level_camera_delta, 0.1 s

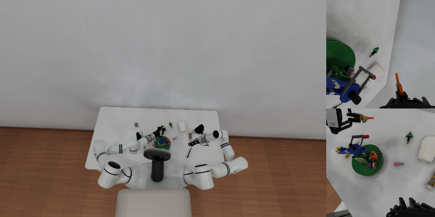R 235 1322 447, -45 89 11, 69 26 68, 15. L 24 1258 540, 63 49 60, -4 -75 66, 6. Camera 1473, 1 86 50, 100 -1 0

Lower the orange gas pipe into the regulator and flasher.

R500500500500500500501 L507500490484494493494
